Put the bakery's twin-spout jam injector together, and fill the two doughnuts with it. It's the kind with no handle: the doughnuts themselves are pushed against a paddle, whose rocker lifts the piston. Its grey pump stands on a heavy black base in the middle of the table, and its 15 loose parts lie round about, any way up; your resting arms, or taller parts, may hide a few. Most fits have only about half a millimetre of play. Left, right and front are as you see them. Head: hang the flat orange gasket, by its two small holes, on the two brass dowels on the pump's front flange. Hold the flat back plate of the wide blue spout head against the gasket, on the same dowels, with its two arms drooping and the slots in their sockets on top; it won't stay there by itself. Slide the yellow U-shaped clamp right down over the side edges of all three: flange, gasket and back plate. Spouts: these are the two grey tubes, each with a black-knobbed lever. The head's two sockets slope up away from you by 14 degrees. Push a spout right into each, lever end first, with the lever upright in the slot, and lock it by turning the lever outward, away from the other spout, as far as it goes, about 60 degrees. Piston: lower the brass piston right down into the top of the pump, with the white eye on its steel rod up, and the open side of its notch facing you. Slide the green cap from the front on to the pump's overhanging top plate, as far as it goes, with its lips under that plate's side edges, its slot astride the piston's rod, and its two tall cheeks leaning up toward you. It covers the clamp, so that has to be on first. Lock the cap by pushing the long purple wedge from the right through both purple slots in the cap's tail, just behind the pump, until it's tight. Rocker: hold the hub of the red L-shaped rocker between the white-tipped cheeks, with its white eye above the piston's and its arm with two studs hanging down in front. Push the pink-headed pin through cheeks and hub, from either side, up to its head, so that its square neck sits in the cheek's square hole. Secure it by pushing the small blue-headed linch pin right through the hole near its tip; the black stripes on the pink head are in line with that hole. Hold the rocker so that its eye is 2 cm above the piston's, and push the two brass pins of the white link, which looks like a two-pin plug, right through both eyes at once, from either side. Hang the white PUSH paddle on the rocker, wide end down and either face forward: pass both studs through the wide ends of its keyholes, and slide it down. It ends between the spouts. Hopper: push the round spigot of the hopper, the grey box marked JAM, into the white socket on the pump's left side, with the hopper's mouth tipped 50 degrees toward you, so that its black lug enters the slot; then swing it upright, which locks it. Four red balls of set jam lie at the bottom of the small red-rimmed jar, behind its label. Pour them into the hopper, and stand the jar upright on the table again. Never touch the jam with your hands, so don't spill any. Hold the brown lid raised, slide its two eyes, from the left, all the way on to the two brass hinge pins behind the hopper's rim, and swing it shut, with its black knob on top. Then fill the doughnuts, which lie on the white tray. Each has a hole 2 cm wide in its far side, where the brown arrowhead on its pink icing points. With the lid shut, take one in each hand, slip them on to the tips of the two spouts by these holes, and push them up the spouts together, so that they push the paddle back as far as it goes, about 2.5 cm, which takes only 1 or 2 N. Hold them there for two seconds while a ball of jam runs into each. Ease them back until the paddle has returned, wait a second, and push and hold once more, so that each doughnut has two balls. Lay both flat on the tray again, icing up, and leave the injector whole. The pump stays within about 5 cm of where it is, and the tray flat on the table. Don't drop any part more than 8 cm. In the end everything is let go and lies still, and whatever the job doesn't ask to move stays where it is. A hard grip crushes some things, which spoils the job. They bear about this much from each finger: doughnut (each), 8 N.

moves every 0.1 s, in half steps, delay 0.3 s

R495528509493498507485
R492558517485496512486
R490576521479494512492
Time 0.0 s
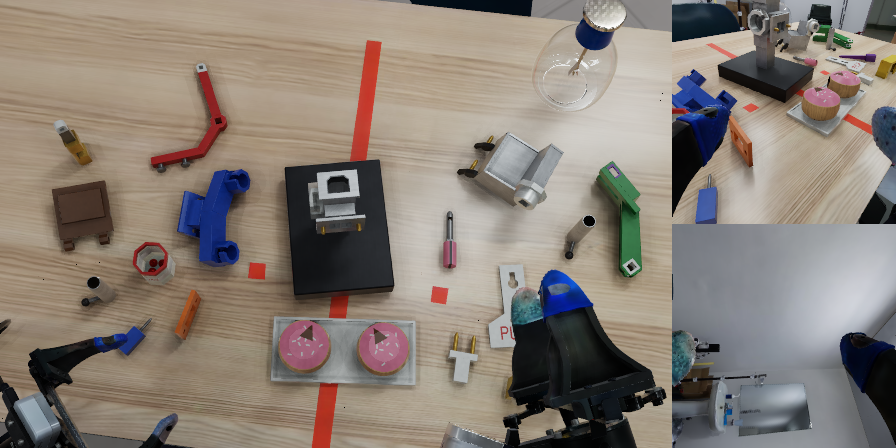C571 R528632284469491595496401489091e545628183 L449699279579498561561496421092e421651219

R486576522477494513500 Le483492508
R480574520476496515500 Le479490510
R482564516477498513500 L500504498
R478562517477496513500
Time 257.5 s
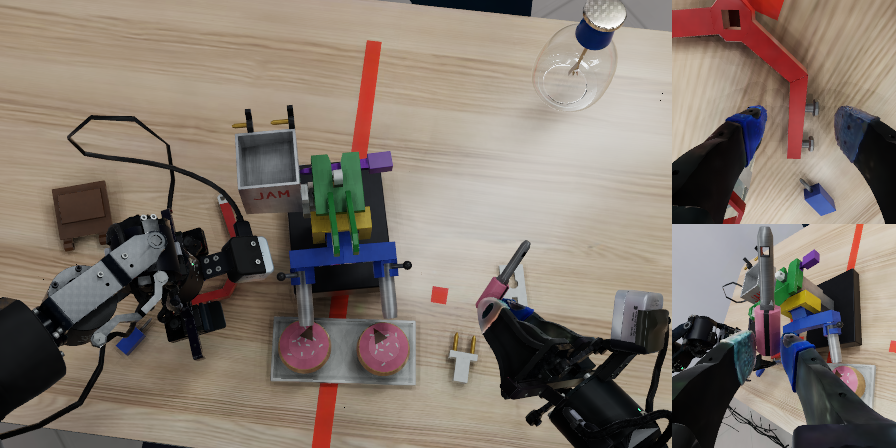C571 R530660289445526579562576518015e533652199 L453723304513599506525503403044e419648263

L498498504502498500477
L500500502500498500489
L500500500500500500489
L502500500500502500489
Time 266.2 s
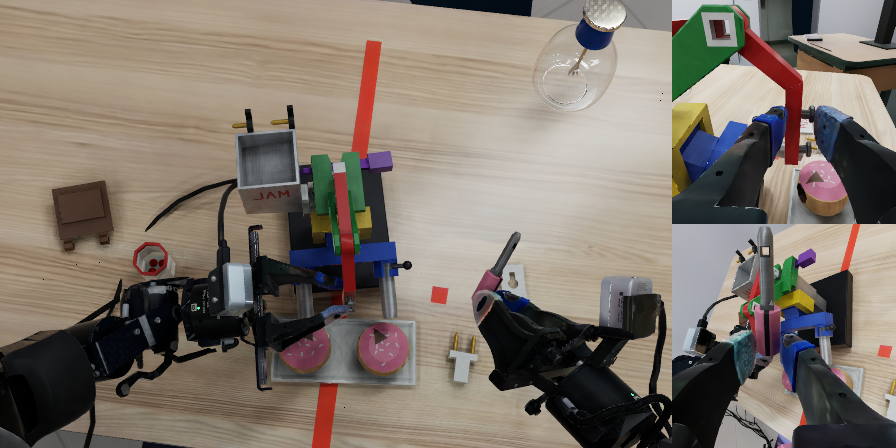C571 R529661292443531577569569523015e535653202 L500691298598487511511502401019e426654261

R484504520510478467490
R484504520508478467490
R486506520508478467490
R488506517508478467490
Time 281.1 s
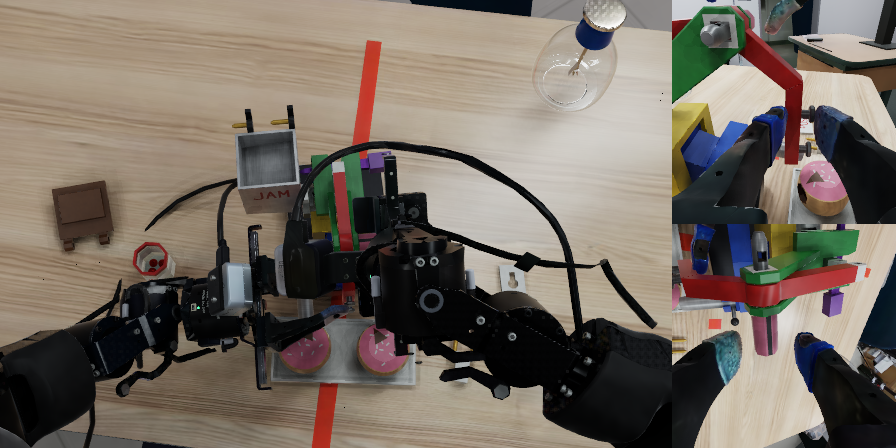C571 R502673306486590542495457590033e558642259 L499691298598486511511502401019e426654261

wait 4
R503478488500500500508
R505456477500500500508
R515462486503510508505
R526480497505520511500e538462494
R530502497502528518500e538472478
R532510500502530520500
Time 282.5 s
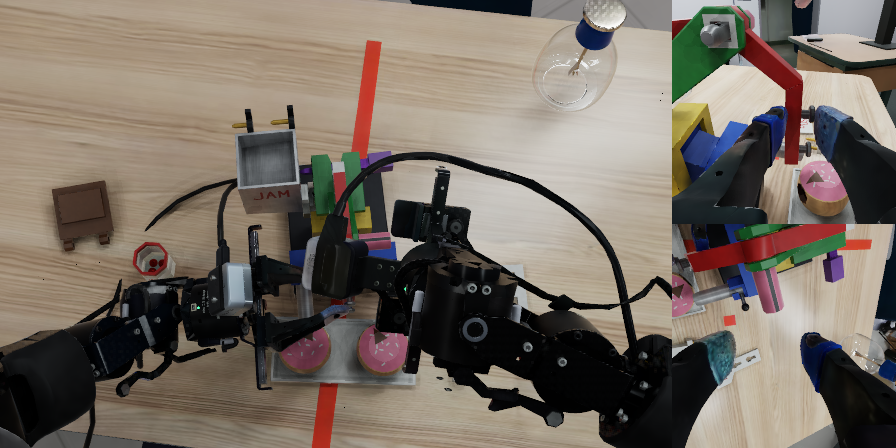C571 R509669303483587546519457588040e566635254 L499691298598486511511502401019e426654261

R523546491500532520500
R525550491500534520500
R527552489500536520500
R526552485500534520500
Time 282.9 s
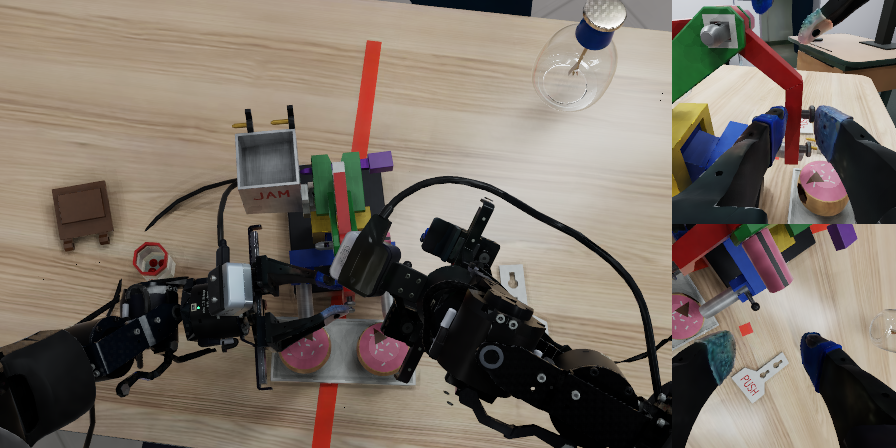C571 R513676302480583551546461580040e569637246 L499691298598486511511502401019e426654261

R528550483502534518500
R528550483502536518500
R526552479502536518500
R528552477502536516500
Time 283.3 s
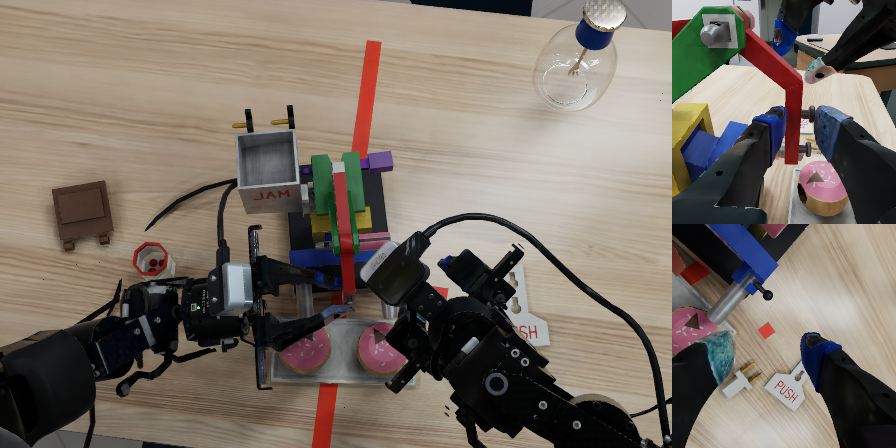C571 R517685300480580557569470566040e570638238 L499691298598486511511502401019e426654261

R525552471500536516500
R521548471502536516500
R518546468504536516500
R518546466504536516500e469526439
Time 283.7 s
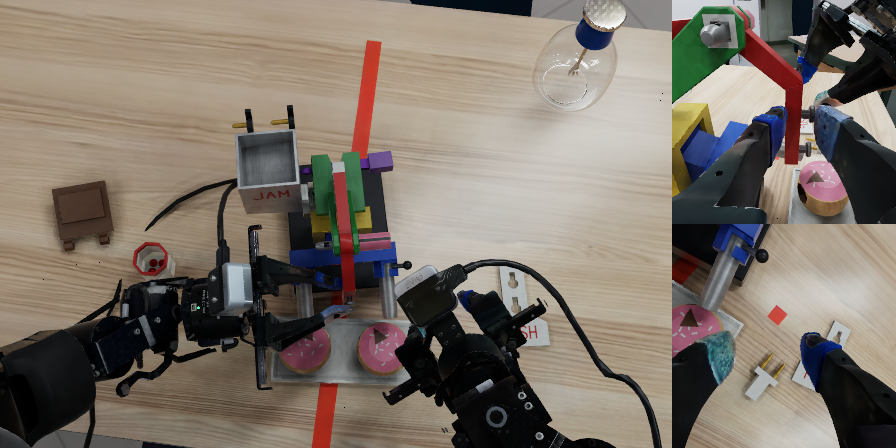C571 R523695295485576564586479546040e570640230 L499691298598486511511502401019e426654261

R520544463502536516500e460526430
R520542461502538514500
R517540458504538514500
R515538456504538514500
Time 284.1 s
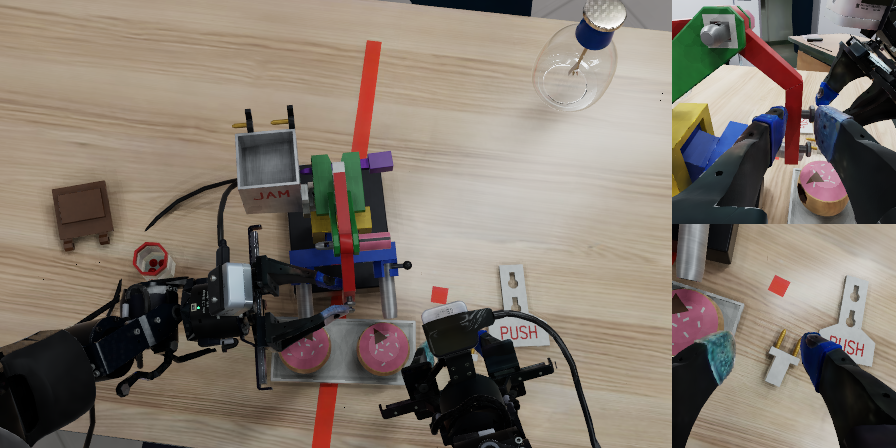C571 R527703289492572569597489523040e565644221 L499691298598486511511502401019e426654261

R513526470501524506500e456512451
R511522477500520504500e452510451
R511522477501524508500
R511526471499522506500
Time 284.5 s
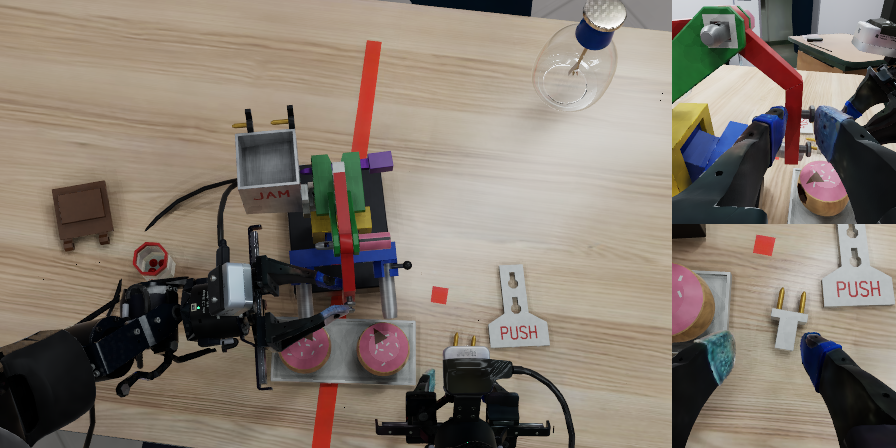C571 R529710281502569572600499499040e558647211 L499691298598486511511502401019e426654261

R508516483498514504500
R508514497500506502500e466506482
R507514509e464510486
R507518505
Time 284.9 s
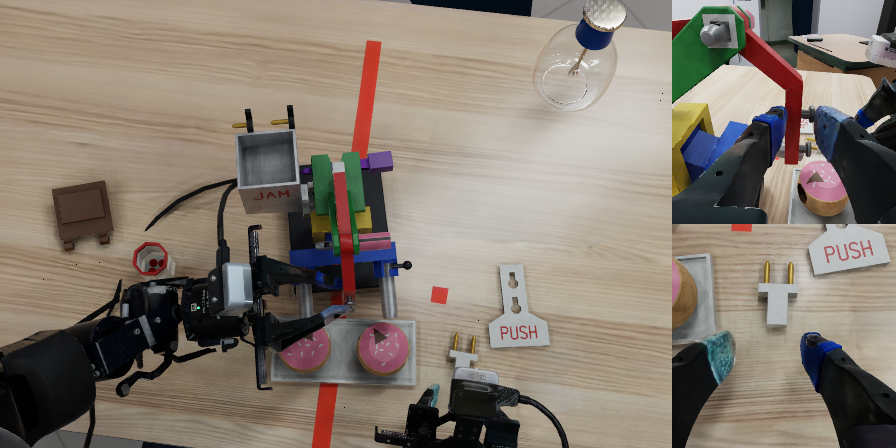C571 R530713276508569572599503485040e550648204 L499691298598486511511502401019e426654261

R507516507
R505514511
R505510511e478510499
R505508507e475508495
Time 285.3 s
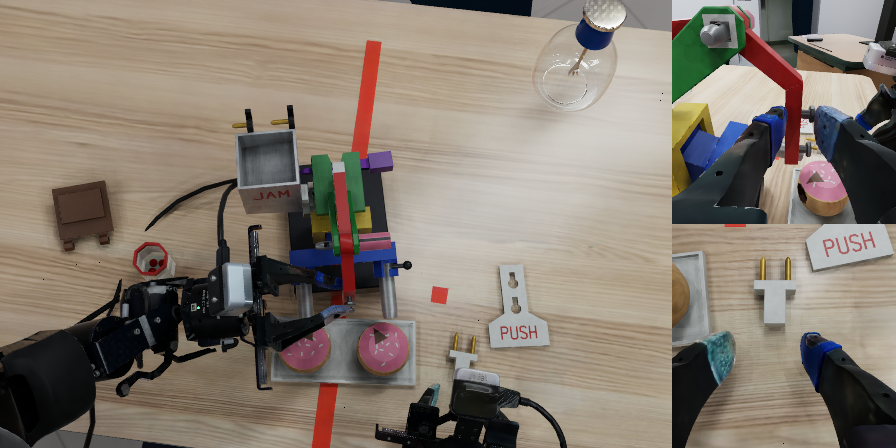C571 R531715277509568572599504484040e545650202 L499691298598486511511502401019e426654261

R506508501
R506510495
R504506498
R502504500
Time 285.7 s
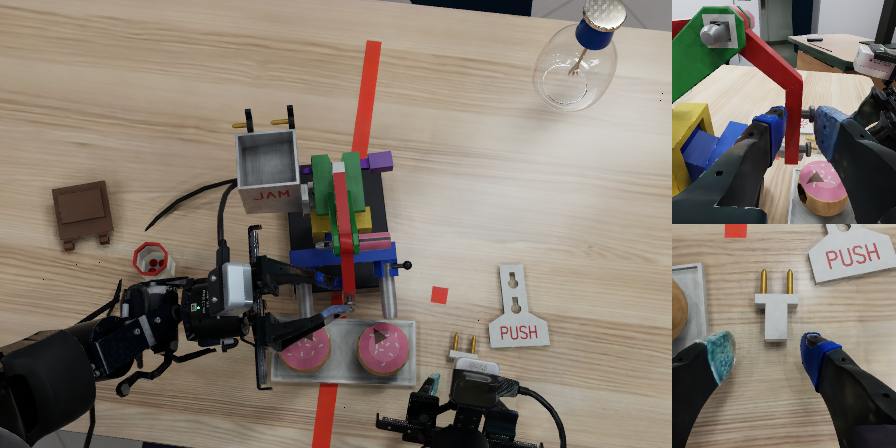C571 R531716280509568573599504484040e543651202 L499691298598486511511502401019e426654261

R502504500
R502504500
hold
hold
hold
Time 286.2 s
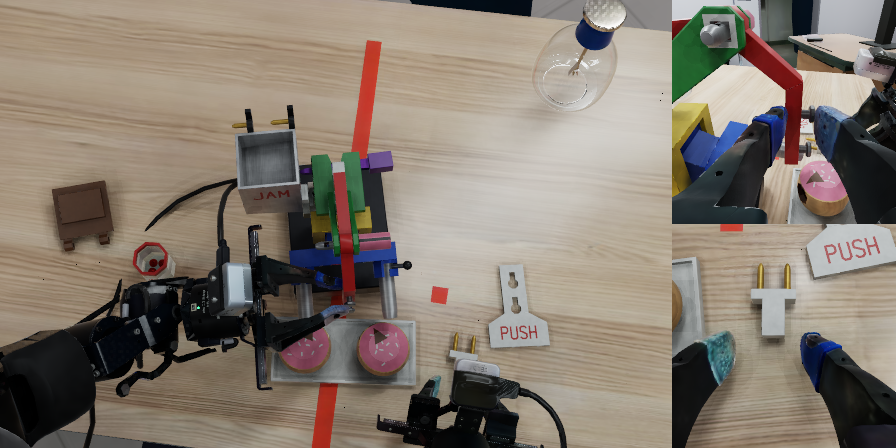C571 R531717279509568573599504484040e542651202 L499691298598486511511502401019e426654261

hold
R502504504
R503508508
R505510511
R503510512
R503506508
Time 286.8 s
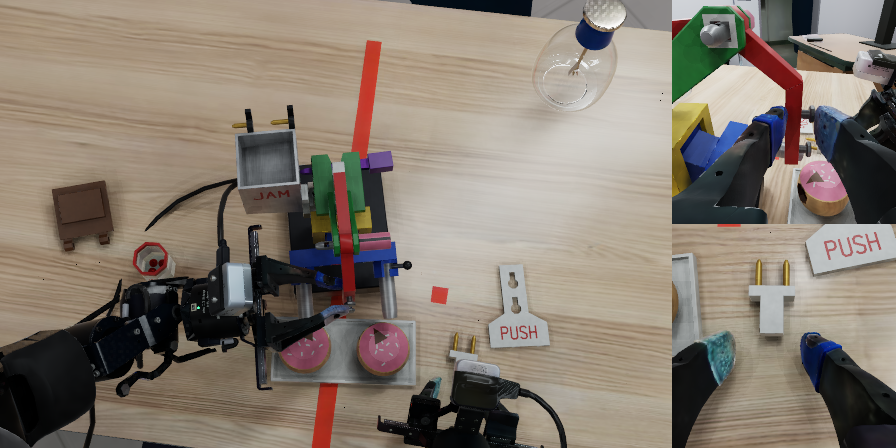C571 R532718279509569572599504484040e542652202 L499691298598486511511502401019e426654261

R500502504e488504497
R500500502500500500465e487502495
R502500500500500500465
R502502498500500500478
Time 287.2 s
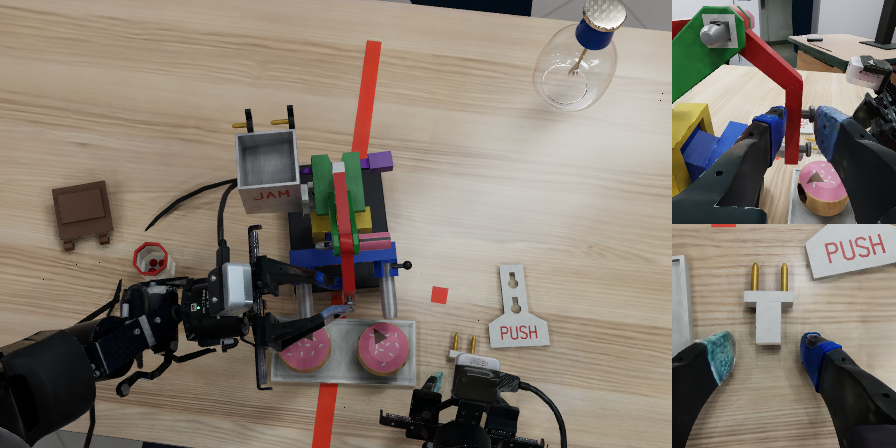C571 R532719281509569572599503484040e542653204 L499691298598486511511502401019e426654261

R500500498500500500490
R500502498500500500490
R500500498500500500490
R502484498
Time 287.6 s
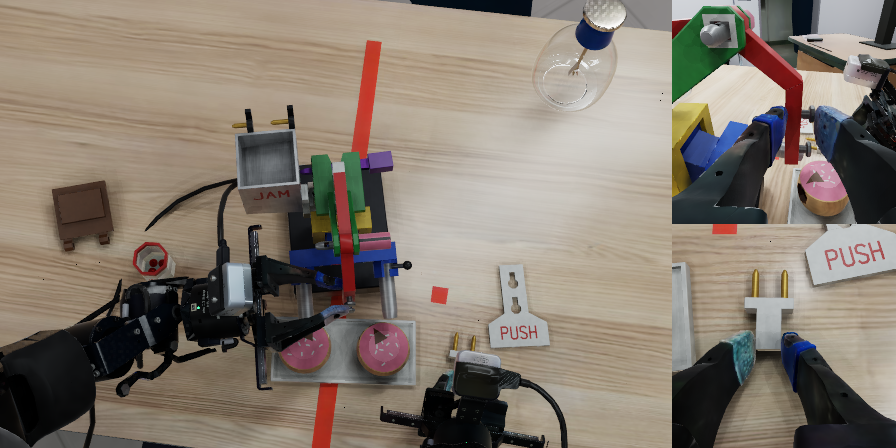C571 R532719282509568573599503484015e540653203 L499691298598486511511502401019e426654261

R502466498
R502452502
R505448507502500498490
R503466508e496492486
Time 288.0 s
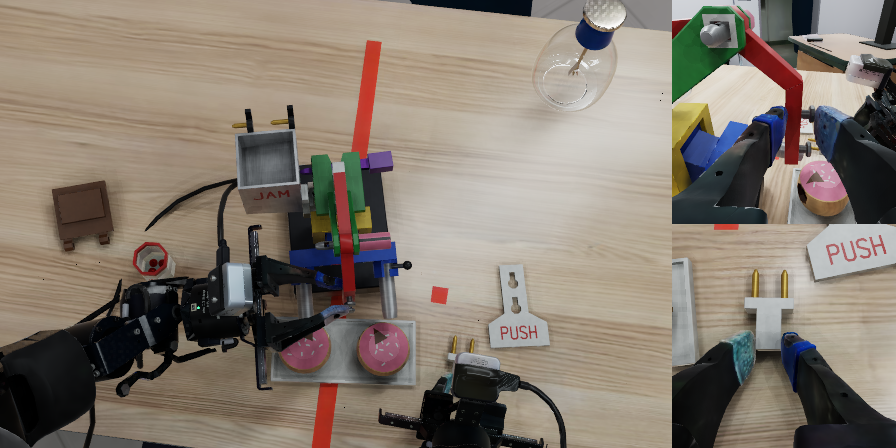C571 R532718280509569572599504484015e540652203 L499691298598486511511502401019e426654261

R501482508e489498491
R500494504
R499494506
R499492506
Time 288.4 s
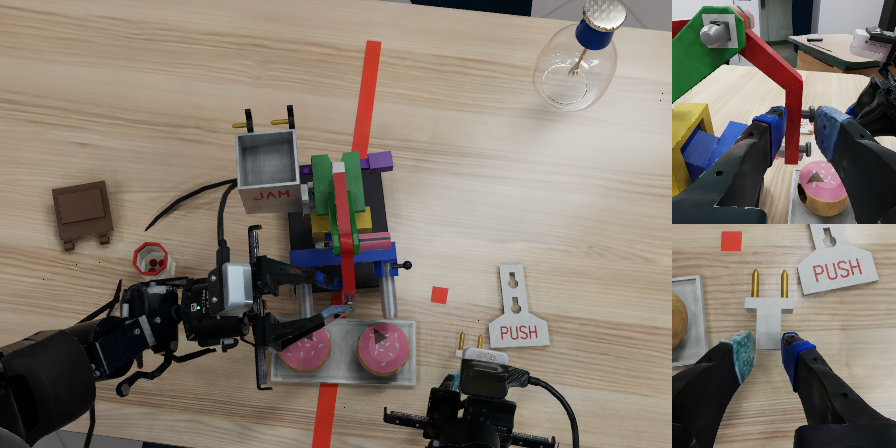C571 R533712280510569571599502484015e542650200 L499691298598486511511502401019e426654261

R499492506
R498496504
hold
hold
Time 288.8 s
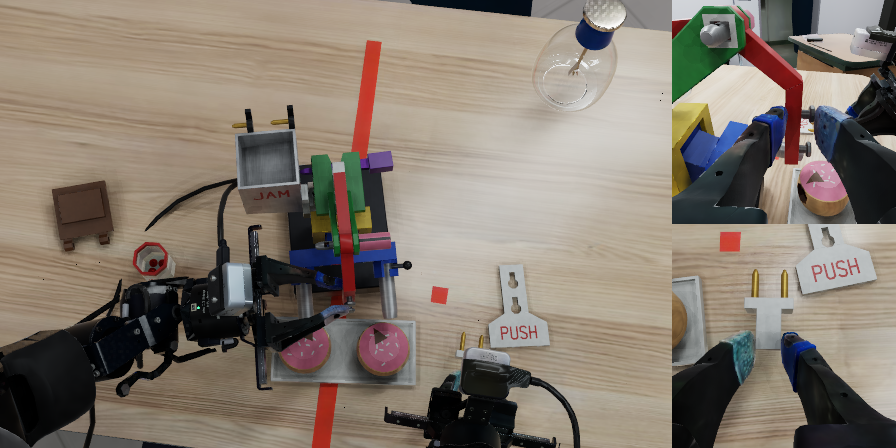C571 R533711280510569571599503484015e542650200 L499691298598486511511502401019e426654261

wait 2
R498490516511490491490
R498482532520480480490
R494482537522476477490
R494484533522476477490
R496482533521476475490e499508510
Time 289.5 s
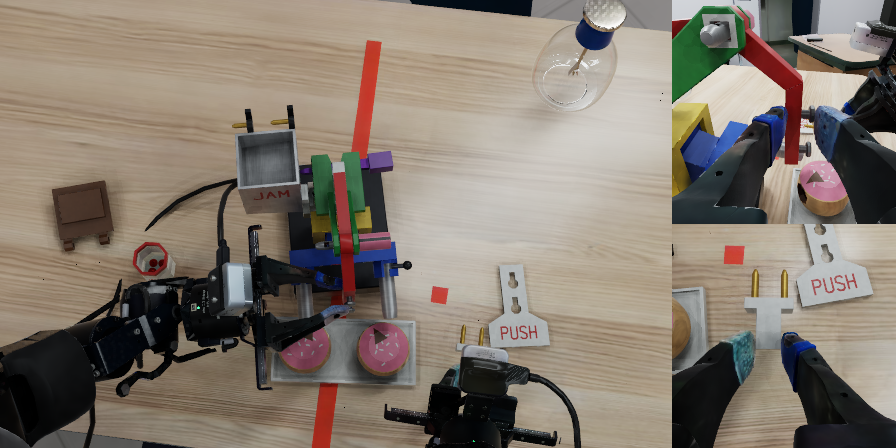C571 R533709283510565575599499488015e542650200 L499691298598486511511502401019e426654261

R496482533522476477490e497508510
R498482532522478477490
R498482534522480477490
R496480533522478477490
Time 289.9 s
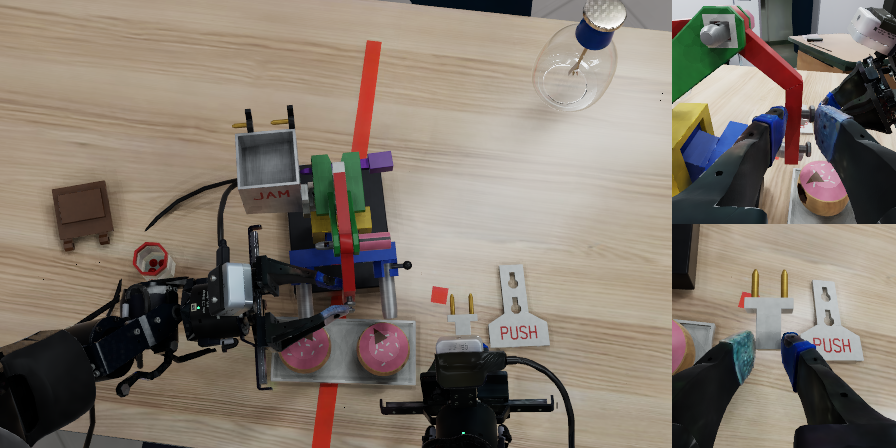C571 R531704290505550586598483504015e543652203 L499691298598486511511502401019e426654261

R493480531521476475490
R495482531521476475490
R495482531521476475490
R495482531521478475490
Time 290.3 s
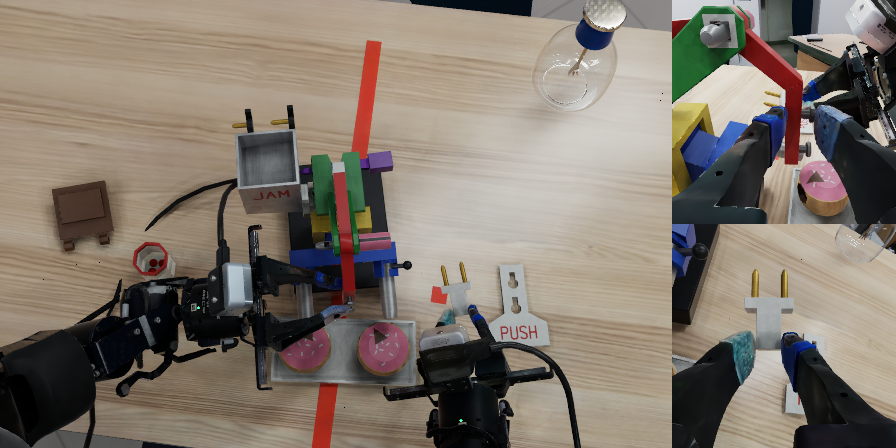C571 R529699297498535594593466514015e544653206 L499691298598486511511502401019e426654261

R493482531521478475490
R491482529521476475490
R493484529521476475490
R493484527521476475490e503506526
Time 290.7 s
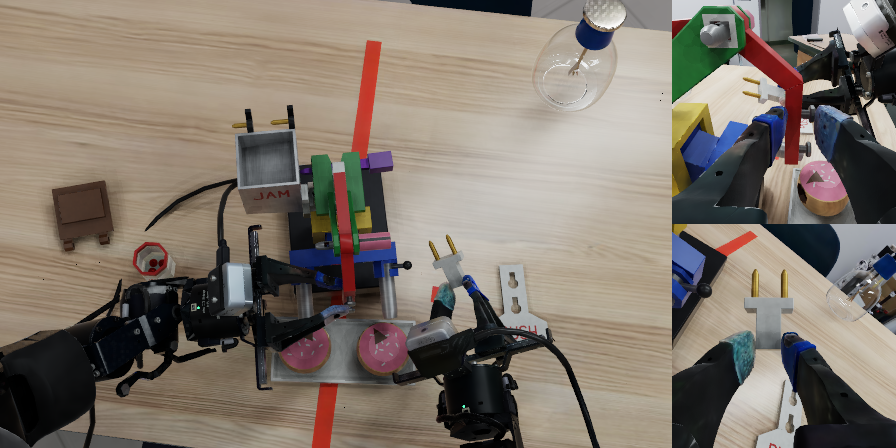C571 R526694303487520597583449522015e546655211 L499691298598486511511502401019e426654261

R491484527519476474490e503506528
R495486527519478476490
R491482527521476475490
R491484525519476476490
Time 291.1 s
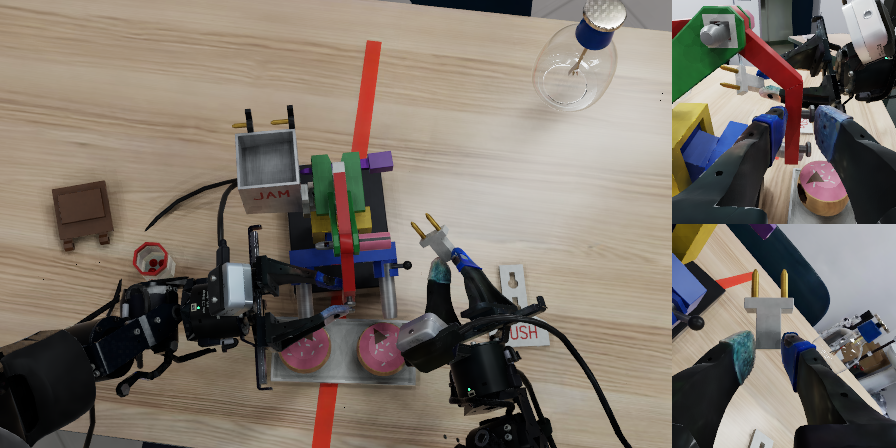C571 R523690308472508596568431526016e548656217 L499691298598486511511502401019e426654261

R491484523519476476490
R491484523519476474490
R491484523519476474490
R491482523519476474490
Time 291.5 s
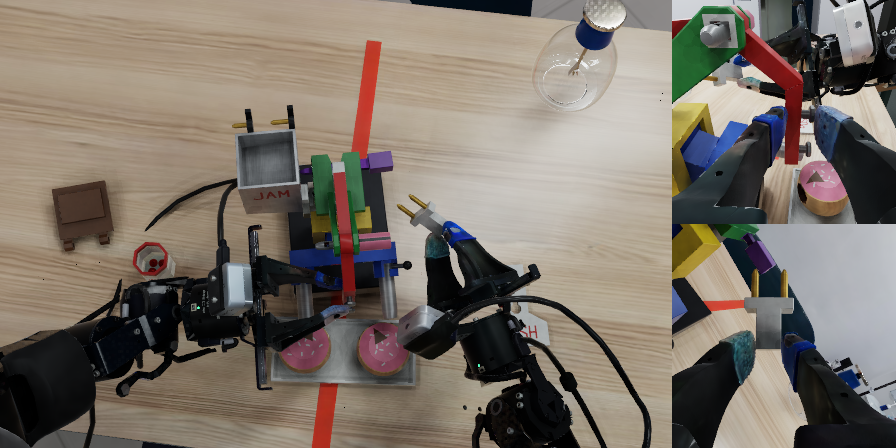C571 R520686313457500590551418525016e550656224 L499691298598486511511502401019e426654261

R491482523519476474490
R491484523519474476490e500498538
R493484523519476476490e499498540
R499486524517480476490
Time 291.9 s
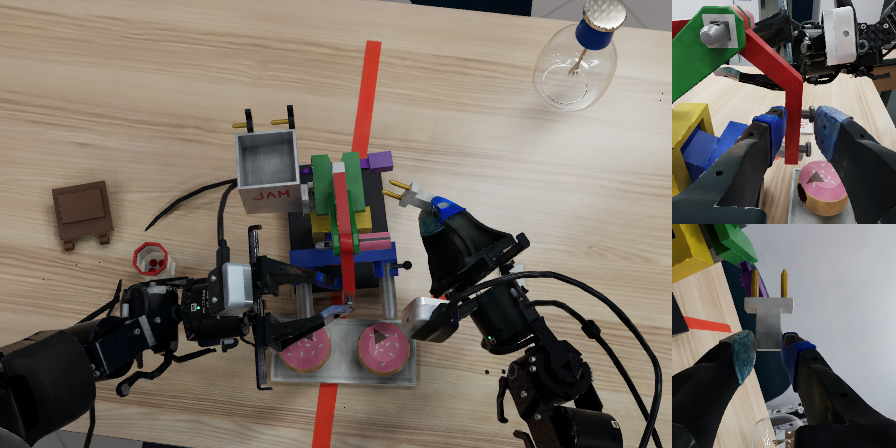C571 R516682317441497581531407519016e552656232 L499691298598486511511502401019e426654261

R490484521519476474490
R488490517515478476490
R489494513512484483490
R491500507507490489490
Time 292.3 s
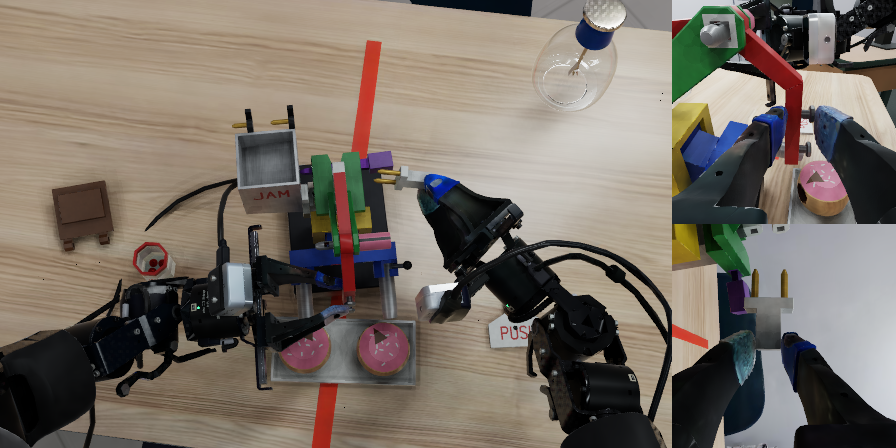C571 R515679321427499569510401510016e552654240 L499691298598486511511502401019e426654261

R490502501502496496490
R488504497
R483502496
R483502496e487510493
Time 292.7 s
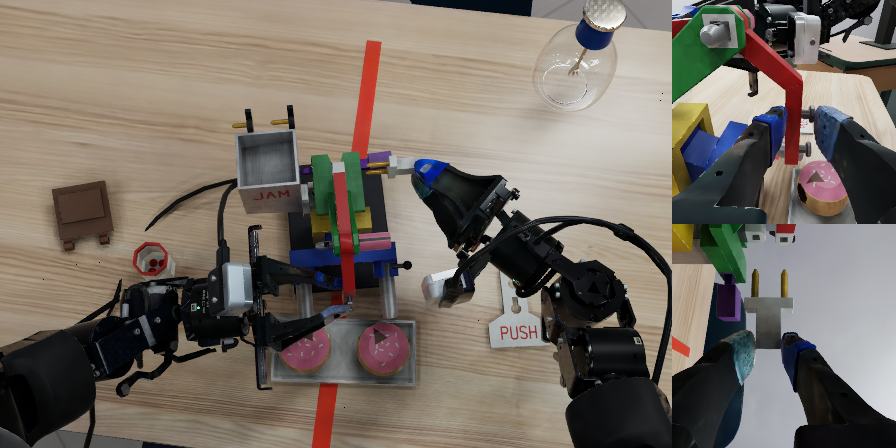C571 R513678323421503561499400503016e553653245 L499691298598486511511502401019e426654261

R487502495e485510494
R494498499
R496498498
R496500498
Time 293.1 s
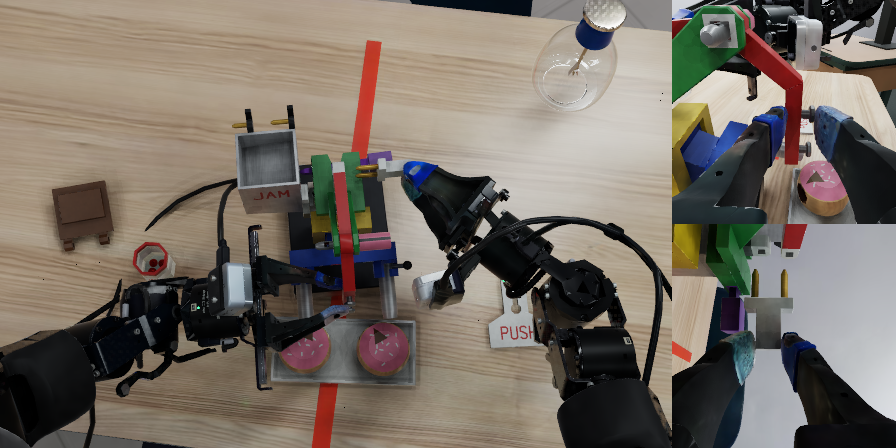C571 R510679323421504561498400503016e551654245 L499691298598486511511502401019e426654261

hold
hold
hold
hold
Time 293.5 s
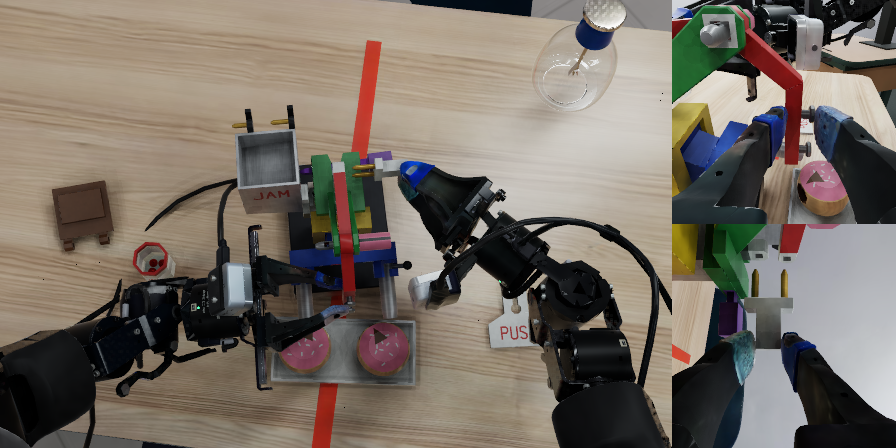C571 R509678323421503561498400503016e551654245 L499691298598486511511502401019e426654261

R496500498
R494500499
R492498499
R494498499
R494500499
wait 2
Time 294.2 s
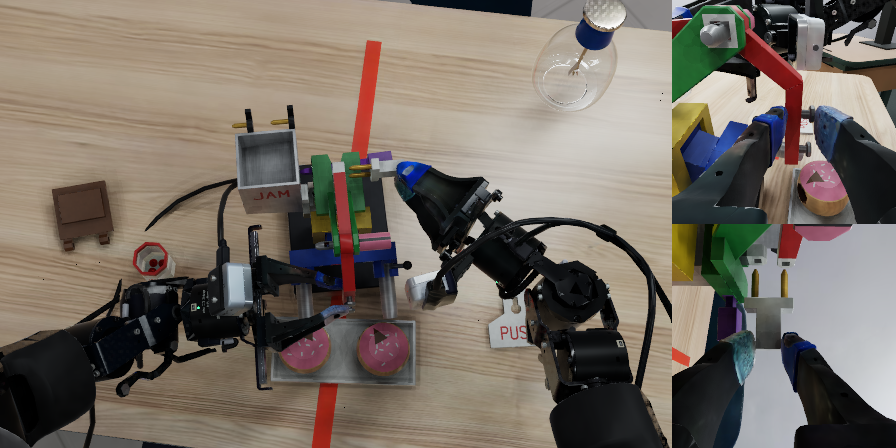C571 R508678323421503561499400503016e550655244 L499691298598486511511502401019e426654261

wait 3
R496500498
R492500499500498500490
R490500497
R490500499
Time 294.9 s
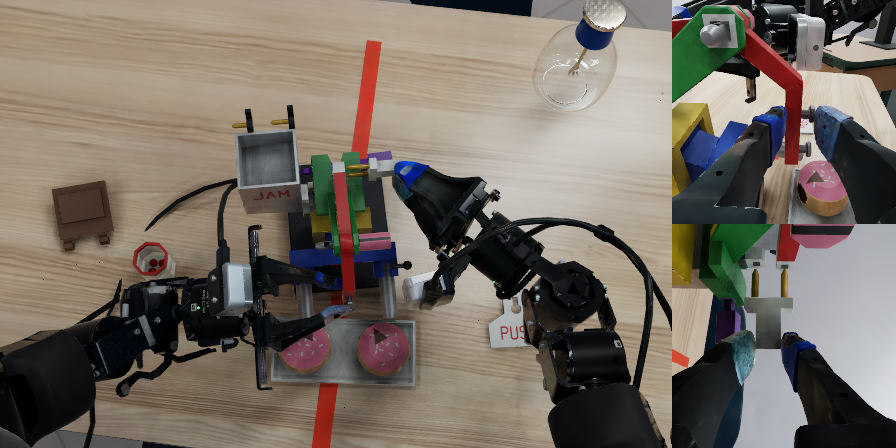C571 R508678323421503561499400503016e550655244 L499691298598486511511502401019e426654261

R494500501
hold
hold
hold
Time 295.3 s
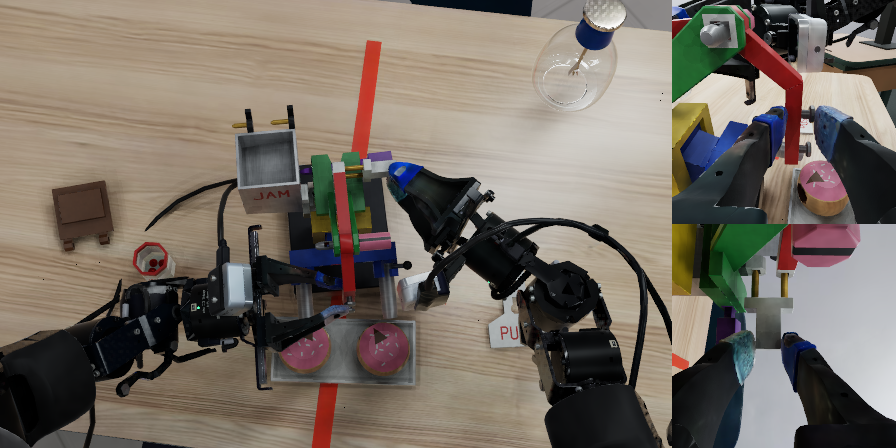C571 R506678322420503561499400503016e550655244 L499691298598486511511502401019e426654261

hold
R492500499
R486500498
R483500496
R483500496
R484500498
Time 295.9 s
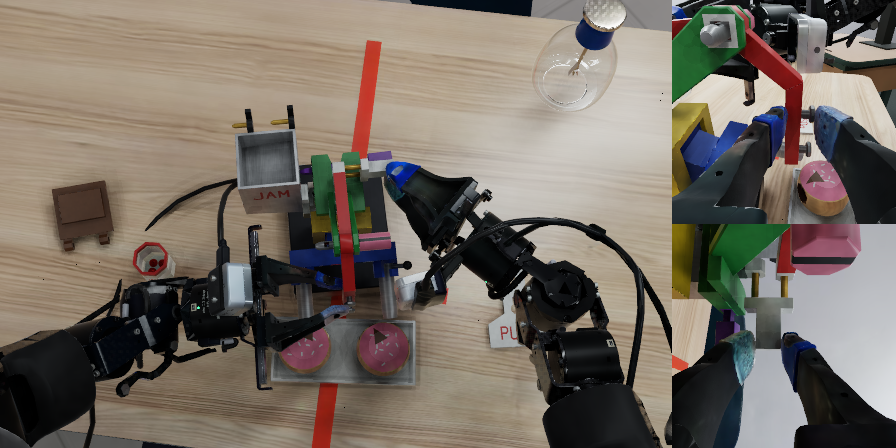C571 R505678322420503560499400503016e550655244 L499691298598486511511502401019e426654261

R484500498
R488500497
R494500499
R496500498
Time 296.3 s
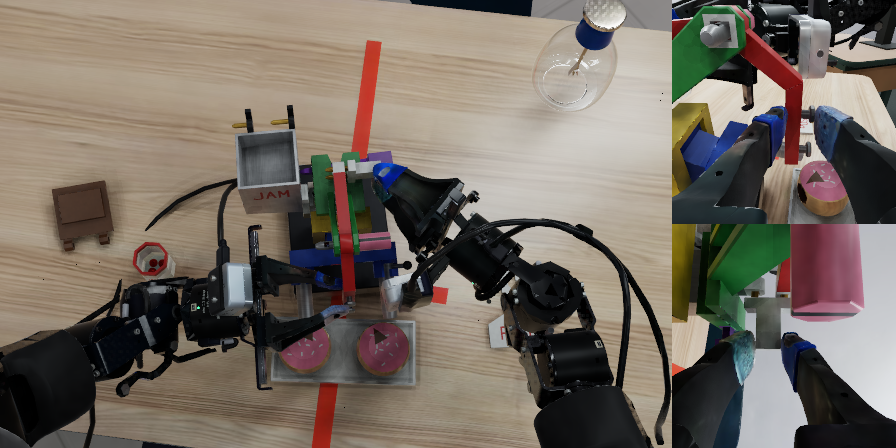C571 R502678322420503560499400503016e549656244 L499691298598486511511502401019e426654261

R496500498
R496500498
R496500498
R496500498
R496500498
R496500498
hold
R500500500
R504500502
R504500502500500500514
R504502502500500500510
R504500502500502500506
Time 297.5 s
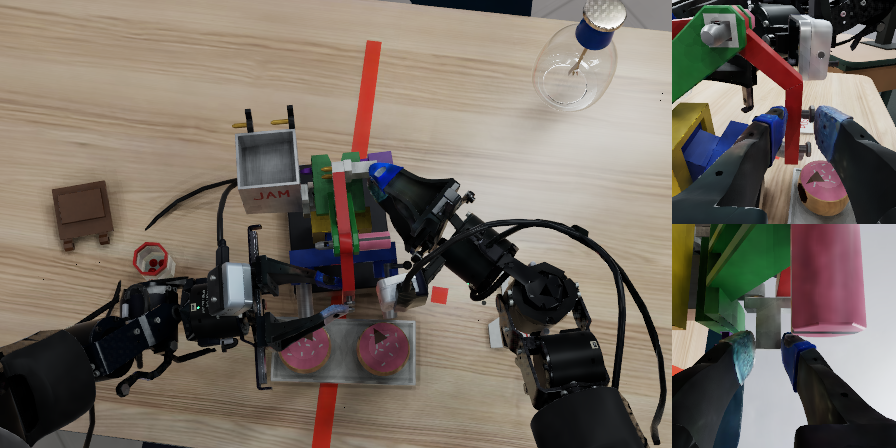C571 R502678322421503561499400503016e548656244 L499691298598486511511502401019e426654261

R510502503
R510502503
R510502503
R508500503
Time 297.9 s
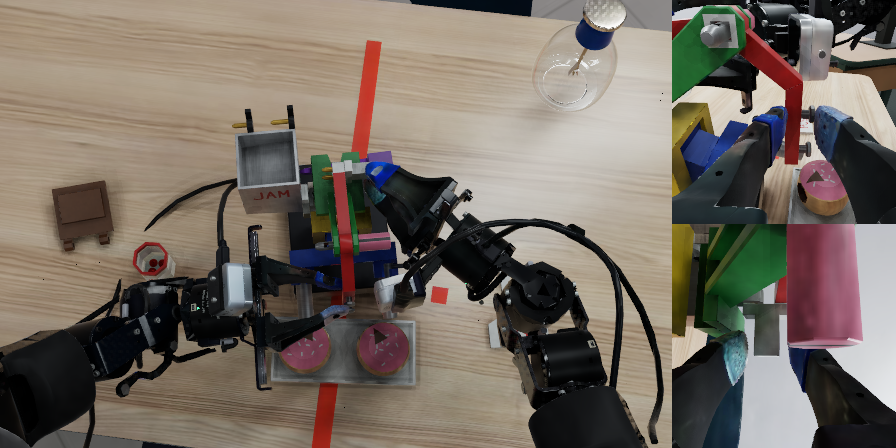C571 R501678322420502560499400503025e548656244 L499691298598486511511502401019e426654261

R506500503
R504500502
R504500502
hold
hold
L500498500500500500526
L498498500500500500526
L498502500500500500519
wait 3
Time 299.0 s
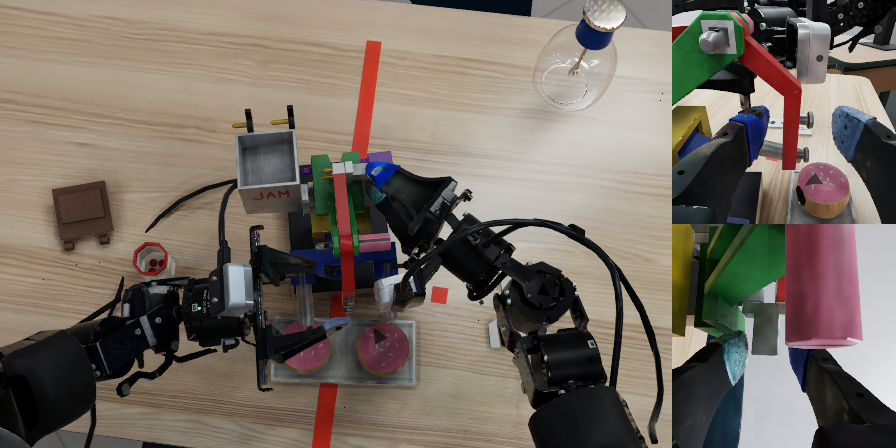C571 R501678322420502560499400503025e548656244 L500690297598486510511502401042e426654261

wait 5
L476502499
L453504495
L445514508494496515500
L450518522489492525500
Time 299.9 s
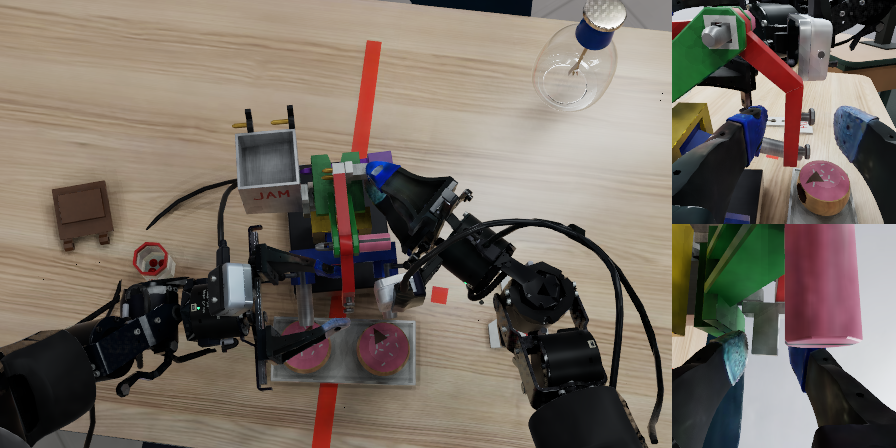C571 R501678322420502560499400503025e548656244 L499690297598486511511502401044e426654261

L457512527489488529500
L457512529488488534500
L457514525486488536500
L457514525486488536500
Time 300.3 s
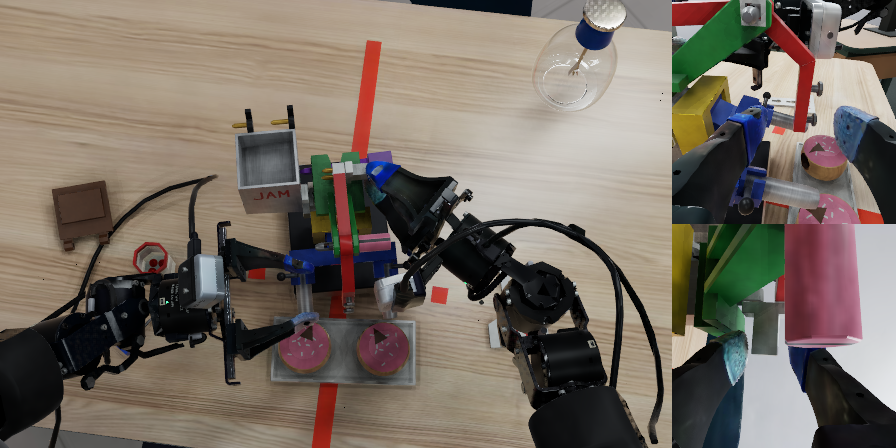C571 R501678322420502560499400503025e548656244 L490693300599497514514499401044e420650260

L458518517484488534500
L459520513486488534500e468464504
L459524507486488534500e472464503
L458526503484490536500
